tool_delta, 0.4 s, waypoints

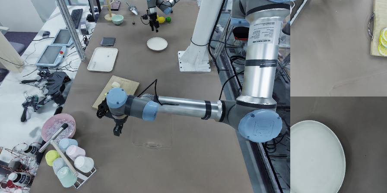R 93 936 1459, 16 93 -32, -43 36 83, 87. L -124 788 382, -6 99 12, 26 -10 96, 88. Camera 1014, 0 81 58, 100 0 0

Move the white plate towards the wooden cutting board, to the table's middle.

R520500514499500500460
